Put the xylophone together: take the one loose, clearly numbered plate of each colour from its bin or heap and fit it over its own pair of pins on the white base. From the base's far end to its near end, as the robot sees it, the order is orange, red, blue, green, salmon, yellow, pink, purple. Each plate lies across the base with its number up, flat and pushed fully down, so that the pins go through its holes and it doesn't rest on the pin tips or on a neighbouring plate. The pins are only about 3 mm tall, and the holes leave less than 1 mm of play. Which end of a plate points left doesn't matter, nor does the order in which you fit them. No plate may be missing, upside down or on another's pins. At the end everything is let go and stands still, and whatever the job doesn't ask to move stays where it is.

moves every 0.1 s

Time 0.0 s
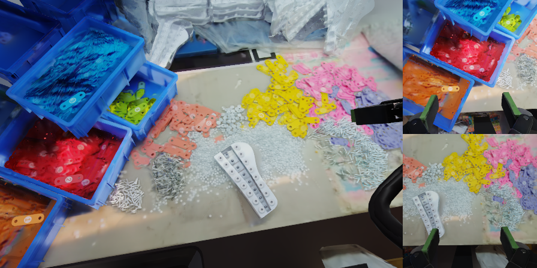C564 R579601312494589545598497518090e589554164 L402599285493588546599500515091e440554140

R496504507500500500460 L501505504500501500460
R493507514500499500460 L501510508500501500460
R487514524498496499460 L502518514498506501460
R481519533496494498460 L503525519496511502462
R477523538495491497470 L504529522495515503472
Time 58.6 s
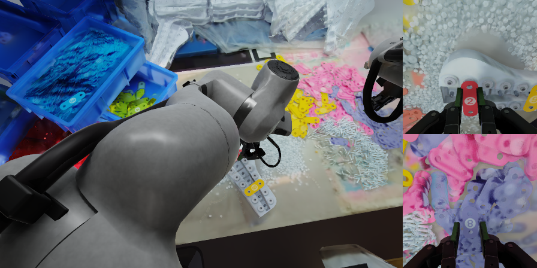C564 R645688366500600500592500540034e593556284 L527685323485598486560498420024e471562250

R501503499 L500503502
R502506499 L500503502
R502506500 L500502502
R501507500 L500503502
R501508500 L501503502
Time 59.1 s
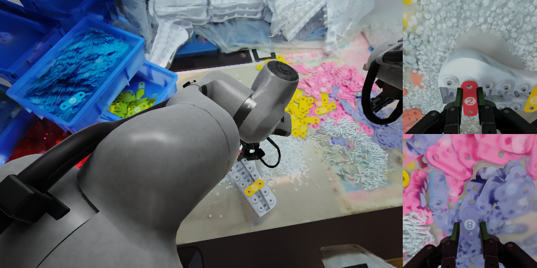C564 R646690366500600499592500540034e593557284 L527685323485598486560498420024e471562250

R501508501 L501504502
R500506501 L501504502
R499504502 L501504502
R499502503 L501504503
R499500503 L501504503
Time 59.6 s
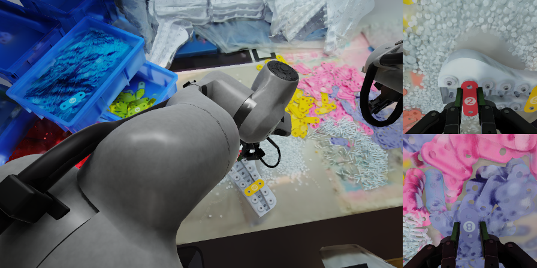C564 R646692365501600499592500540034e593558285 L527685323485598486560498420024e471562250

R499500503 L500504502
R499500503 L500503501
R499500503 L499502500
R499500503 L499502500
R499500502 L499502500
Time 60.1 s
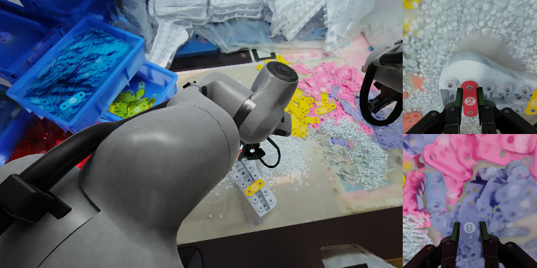C564 R646692366501600499592500540034e593558285 L528686324486598487560498420024e471562251

L498501499
L498500499
L498500499
L498500499
L498500499
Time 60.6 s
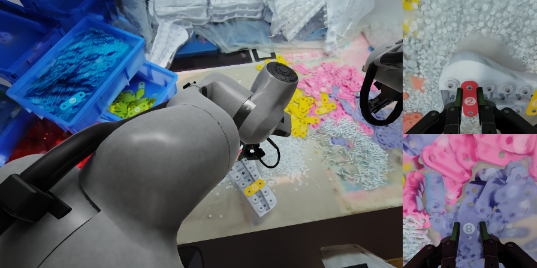C564 R646692366500600500592500540034e594558285 L528686324486598488559498419024e471562251

L498500499
L498500499
L498500499
R500500499500500500465 L498500499
R500500499500500500465 L498500499
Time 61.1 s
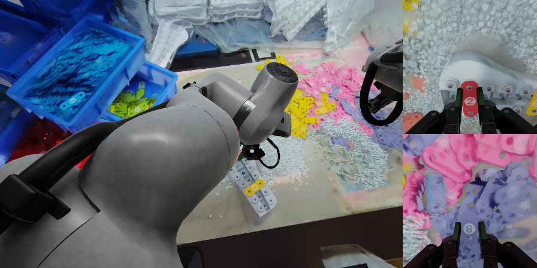C564 R646692366500600500592500540027e594558285 L528686324486598488559498419024e471562250

R500500499500500500469 L498500499
R500501499500500500476 L498500499
R500501499500500500476 L498500499
R500501499500500500476 L498500499
L498500499
L498500499
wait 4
R500494499 L500500499500500500540
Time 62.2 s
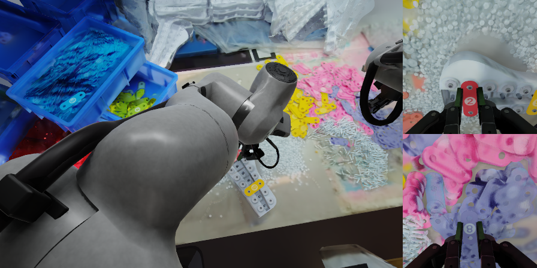C564 R646692366500600500592500540024e594558285 L527686324486598488559498419024e471562251

R500487499 L500500499500500500540
R497479496 L500500499500500500540
R493472494 L503500498499500499540
R485464487500505500490 L506492498500500499535
R476460478499509500490 L508483499500500499526
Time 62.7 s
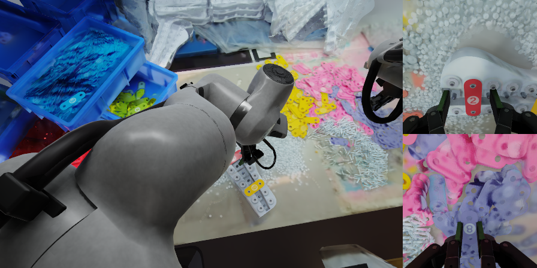C564 R645688367500600502592499539024e593555283 L525687323485598487559498419066e470562251

R467461470498513500490 L506475502500500499517
R461463464498515499490 L502467505500500499507
R459467461497516499490 L493461509501504498500
R459470459498516499490 L485458514501509497500
R460474459498517499490 L477459517500513497500
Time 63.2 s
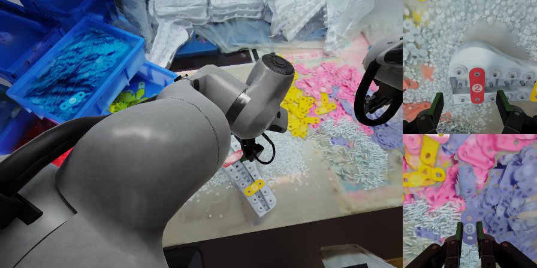C564 R634680359499600501597501525024e587546274 L524681325486598488557499418079e468559250

R461476459499517498490 L471461517500514497500
R462478460500517498490 L469465517500515497500
R461480461500517498490 L469468516500515497500
R461481462501517498490 L470471516500516496500
R461482462501517498490 L470472517500516496500
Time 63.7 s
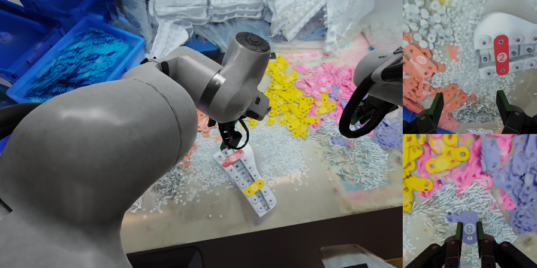C564 R619675346499600499600501504024e583537261 L509672333486599490541497409079e460553249

R461484463501517498490 L470474518500516496500
R460485463501517498490 L470475520501516496500
R460486463501517498490 L470477521501516496500
R460487463502516498490 L470478521501516496500
R461488464502516499490 L471480522502516495500
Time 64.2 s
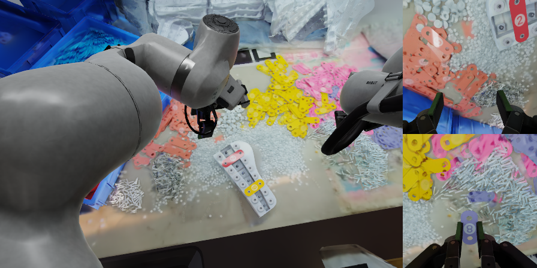C564 R606672335501600497599499485024e583532249 L495667339487599491524495403079e454550249

R460489464502517499490 L471481523502516495500
R460489465502517499490 L470483523502516495500
R459490466503517499490 L470483524502516496500
R459491466503516499490 L470485524502516496500
R459492466503516499490 L470486525503516496500
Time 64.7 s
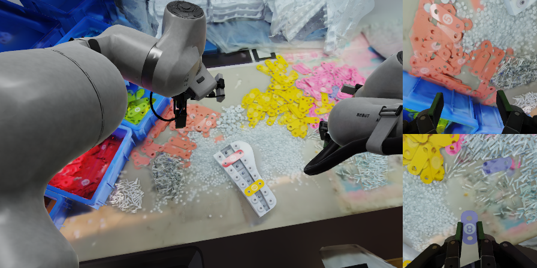C564 R594671325501600497595498468024e584529238 L482665346489599493508494400079e448548250

R459493466502516499490 L470488525503516496500
R459494466502517499490 L469489525502516496500
R460495467502517499490 L469491525502516496500
R461496467503517499490 L469493526502516496500
R461497467503516499490 L470496528503516496500
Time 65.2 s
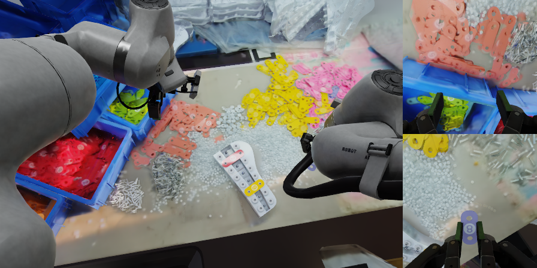C564 R578672312501600497586498449024e584528228 L466664353491600495488494401079e442548252

R462498467503516499490 L471500529503516496500
R462499467503516499490 L473505529502516496500
R462500467502517499490 L474509529502516496500
R461501468502517499490 L475513530502516495500
R460502468502517500490 L477516532502516495500
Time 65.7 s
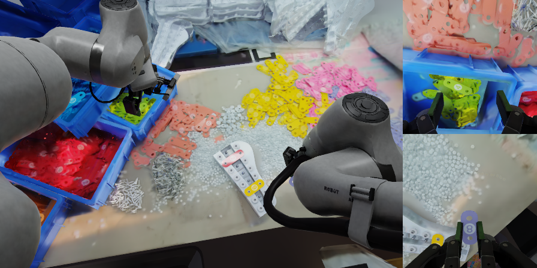C564 R565674301502600497576496435024e583528221 L452669358494600497469495405079e437550255

R460505468502517500490 L480521532502515495500
R461506468502517500490 L483524532502515495500
R472504477502513500490 L492517528502511496500
R475505479502512500490 L497517526502510496500
R477506482502512500490 L500515525503510496500
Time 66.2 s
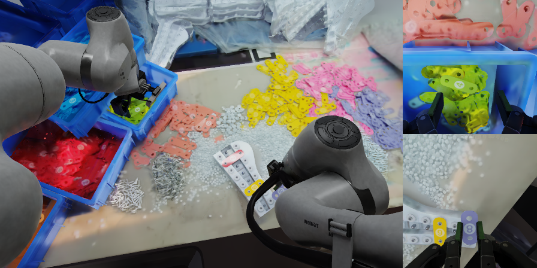C564 R554677293502600497565496424024e581528219 L444679362496600497455496411079e433556260

R477507482502512500490 L501515524503510496500
R481506485501509500490 L501510522503507497500
R485508487501507500490 L501508521502505497500
R487510490501506501490 L502507520502504498500
R488511491500505501490 L503506520503504498500
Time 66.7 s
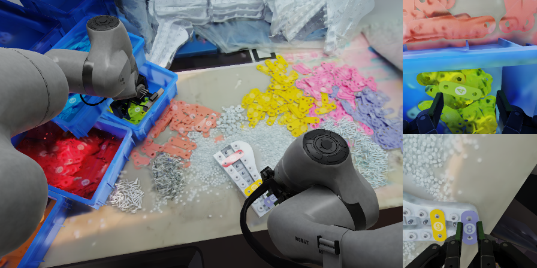C564 R550679289502600499559498420024e580528219 L443684363498600497449497414079e432559263

R489511492500505500490 L503505520503503498500
R489510492500505500490 L502507518502503498500
R489509493500504500490 L501509516502503498500
R489509493500504500490 L500511516502503498500
R490508493500504500490 L499513515502503499500
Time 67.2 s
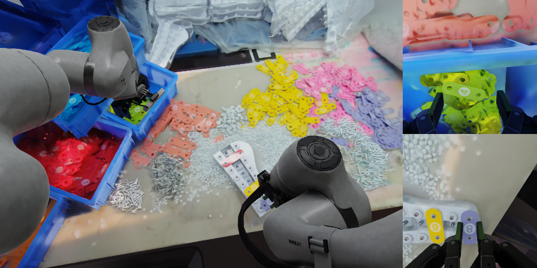C564 R548683287502600498557498418024e578528224 L444685364499600498448498415079e432560263

R491506494500504500490 L499513515502502499500
R493503495500503500490 L499513515502502499500
R493501496 L499513515
R493500497 L499513515
R493500497 L499513515
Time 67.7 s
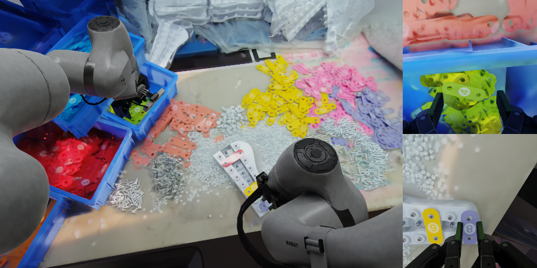C564 R547684286502600498556497417024e577528226 L444685364499600498447498415079e432560263

R494500497 L499513515
R497500498 L499513515
L499513515
L499513515
L499513515
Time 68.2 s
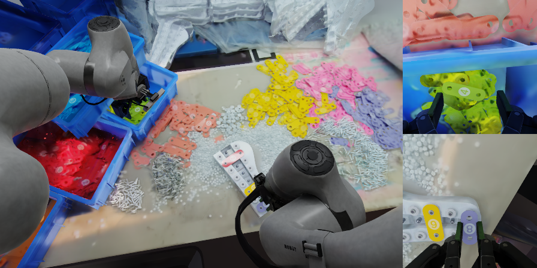C564 R545684286502600498555497416024e577528226 L444685364499600498447498415079e432560263

L499513515
L499513515
L499513515
R501501500 L499505510
R501502500500499500490 L500498506
R501503500 L500494503
R501503500 L500494509502502499500
R500503500 L500494513502503499500
R500502500 L500494516501503499500
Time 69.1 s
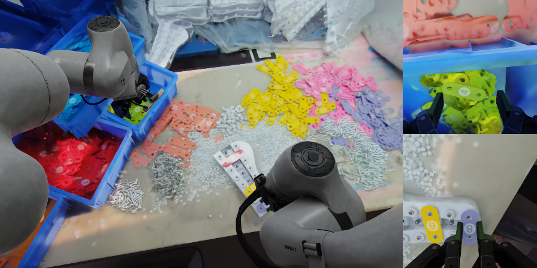C564 R546685286502600498555498416024e576528227 L444685364499600499447498415079e432559263

R500502501 L500495516
R500502501 L500497516
R500503501 L501500515
R500503501 L501503515
R500502501 L501506515
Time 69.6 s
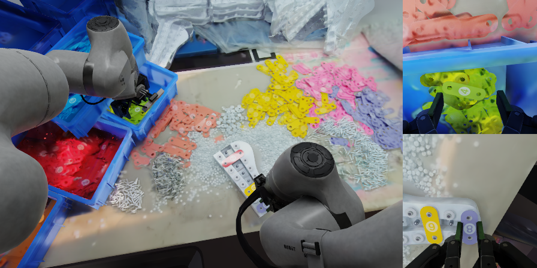C564 R546685286501600498555498416024e576528228 L444685364499600499446498416079e431559263

R500502501 L501507515
R500502501 L501507515
R500502501 L501507515
R501502501 L501507515
R501502501 L501507515
R501502500 L501507515
R501502501 L501507515
L501507515
L501507515
L501507515
L501507515
L501507515
L501507515
L501507515
L500499508
L500490500
L500483500
L500476500
L500476505
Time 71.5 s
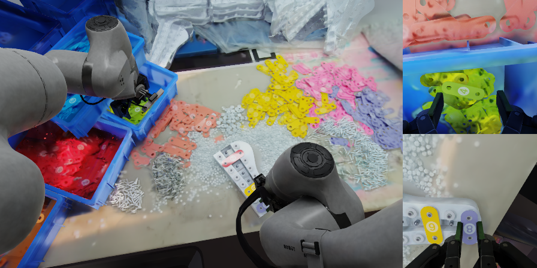C564 R546686286501600498555498416024e576528228 L444684364499600499446499416079e431559263

L500477510
L500484513
L501490516
L501497515
L501501515
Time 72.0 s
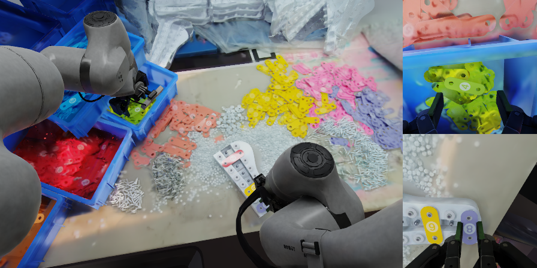C564 R546686286501600498555498416024e576528228 L444682364499600499446499416079e431558262

L501502515
R501502500 L501503515
R501503500 L501503516
R501504500 L501503516
R501504500 L501504517
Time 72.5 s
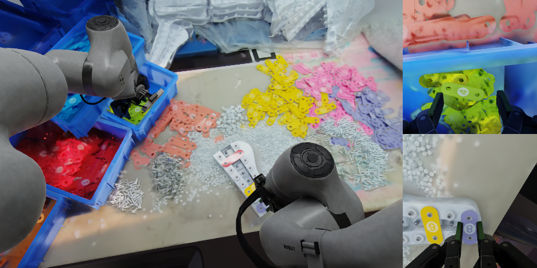C564 R545686286501600499555498416024e576528228 L444685364499600498446498416079e431559263

R501505500 L501504518
R501503500 L501504517
R501503500 L501503516
R501503500 L500503516
R501503500 L500503516
R501503500 L500503516
R501503500 L500503516
R501503500 L500503515
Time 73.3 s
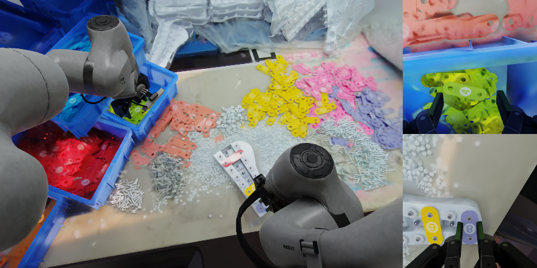C564 R545686286501600499555498416024e575528229 L444686365499600498446498416079e431560264

R501503500 L500502514
R501503500 L500500511
R501503500 L500497507
R501503500 L500494504
R501503500 L500493501
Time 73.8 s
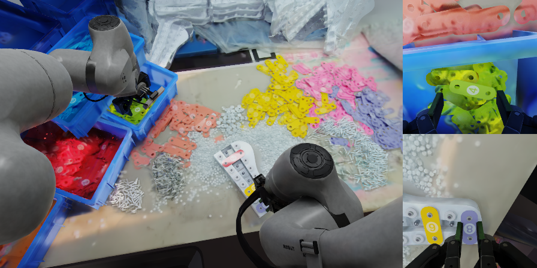C564 R545686286501600499555498416024e575528229 L444687369500600500445500417079e431563266

R501503500 L500494499
R501503500 L500496497
R501503500 L500497496
R501503500 L500497495
R501503500 L500497495
R501503500 L500497495
R501503500 L500498495
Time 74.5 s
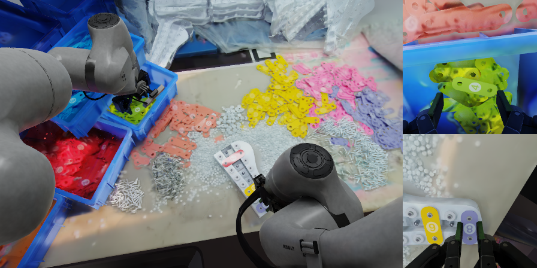C564 R545686286501600499555498416024e575528229 L444686369500600500445500417079e431563266

R501503500 L500499495
R501503500 L500500495
R501503500 L500500496
R501503500 L500500498
R501503500
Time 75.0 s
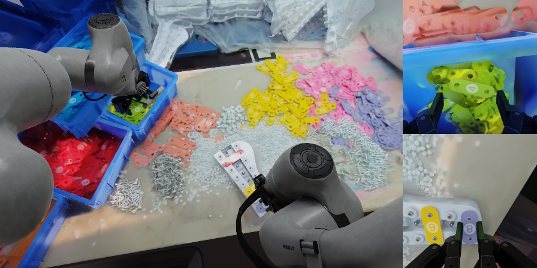C564 R545686286501600499555498416024e575528229 L444686368500600499445499417079e431562265

R501503500
R501503500
R501503500 L498506500
R501503500 L497510499
R501503500 L497511500
R501503500 L499512502
R501503500 L500513504
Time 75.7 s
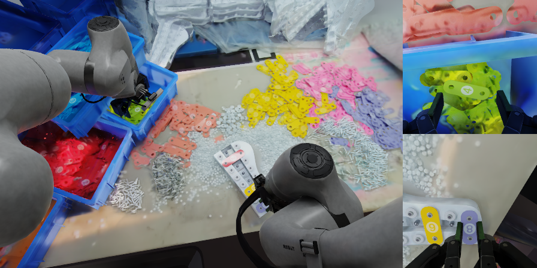C564 R545686286501600499555498416024e575528229 L443687366499600498445498417079e431562265

R501503500 L501515505
R501503500 L501516507
R501503500 L501518507
R501503500 L501517507
R501503500 L501515507
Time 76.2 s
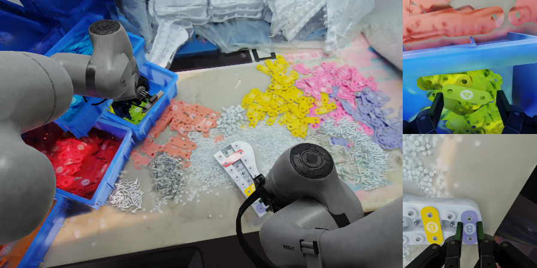C564 R545686286501600499555498416024e575528229 L443690366499600498445498417079e431563266

R501503500 L500512507
R501503500 L500510507
R501503500 L500509507
R501503500 L500508507
R501503500 L500505507
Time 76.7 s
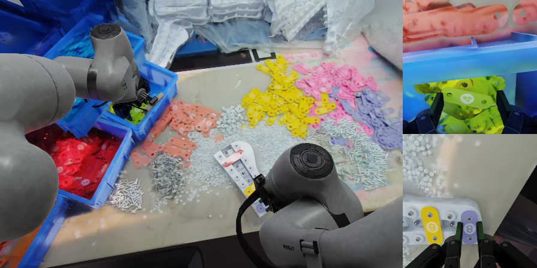C564 R545686286501600499555498416024e575528229 L443692367499600499445499417079e431564267

R501503500 L500502506
R501503500 L500501505
R501503500 L500501503
R501503500 L500501502
R501503500
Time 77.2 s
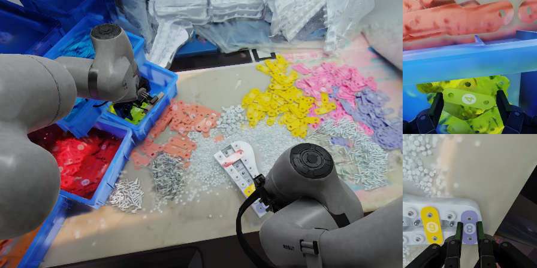C564 R545686286501600499555498416024e575528229 L443693368500600499445499417079e431565267

R501503500
R501503500
R501503500 L500499501500500500460
R501503500 L500499500500500500460
R501503500 L499500499500499500460
R501503500 L499501497499499500460
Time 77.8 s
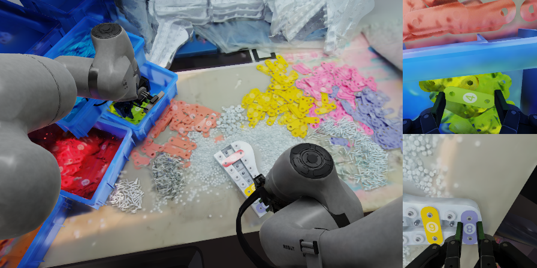C564 R545686286501600499555498416024e575528229 L443692368499600500445500417073e431565268

R501503500 L499500498499499500460
R501503500 L499500498499499500460
R501503500 L499500498
R501503500 L499500498
R501503500 L499500498
R501503500 L499500498
R501503500 L499500498
R501503500 L499500498
R501503500 L499500498
R501503500
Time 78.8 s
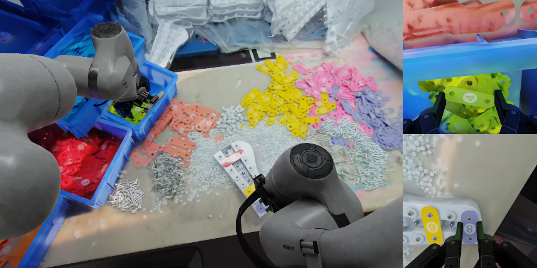C564 R545686286501600499555498416024e575528229 L443692368499600500445499416073e431565268

R501503500
R501503500
R501502500499498499514 L499494499
R501502500499498499511 L499487499
R501502500499499499511 L500479499
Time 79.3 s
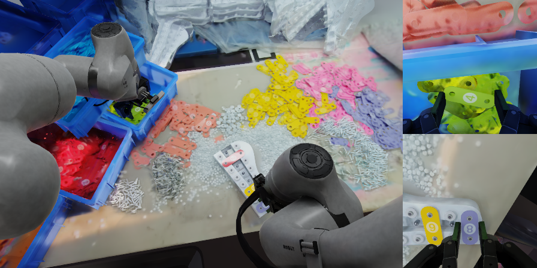C564 R545686286501600499555498417033e575528229 L443692367499600498445498416073e431565267

R501502500 L500472500
R502494500 L503461499
R502487500 L506453498502501499490
R504480503 L513449494
R505472506 L518449489
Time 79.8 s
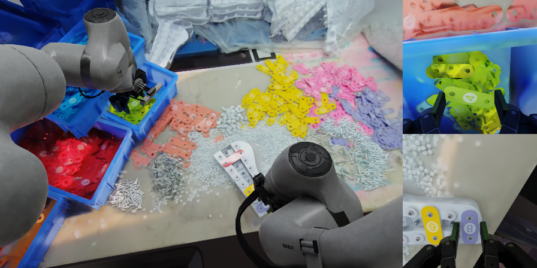C564 R545685286502600498555497417035e576528228 L443682368499600498446498416073e430561264

R512467517500502500500 L525453483
R518464525501505500500 L529458478501502499490
R525467533501507500500 L533463474
R529471536500508500500 L535466472
R531476538500509499500 L538470471
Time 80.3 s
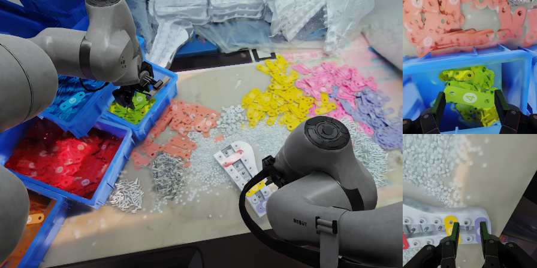C564 R551677296501600499549499413035e579528223 L451670363500600498444498417073e432553258

R531480538499509499500 L539473470501502500490
R530483538499508499500 L540477469
R529487539498508499500 L540479468
R529490540498508499500 L540482468
R529492540498508499500 L540484468
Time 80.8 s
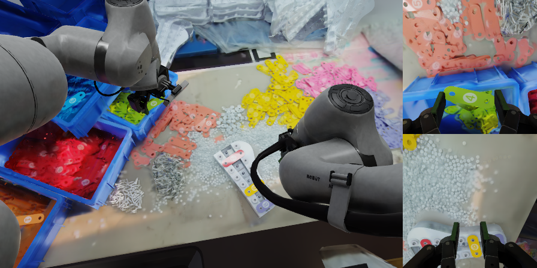C564 R560672311500600501538501407035e580528227 L464664355500600497443498418073e435548252

R530493540497508499500 L540486468502501499490
R530493540497508499500 L540488469
R529494541497509499500 L539490469502502499490
R529494541498509499500 L540491471502502499490
R528495541498509499500 L540493471503501499490
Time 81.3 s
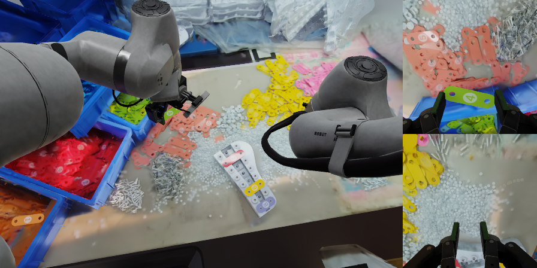C564 R570672326501600501527501404035e579529238 L477663346499600496442496419073e439545248

R527495540497509500500 L540494472503501499490
R527495540497509500500 L540496472504501499490
R526495541497510500500 L540497473504501499490
R524496541498510501500 L540498474504501499490
R523497541498511501500 L539499474504501499490
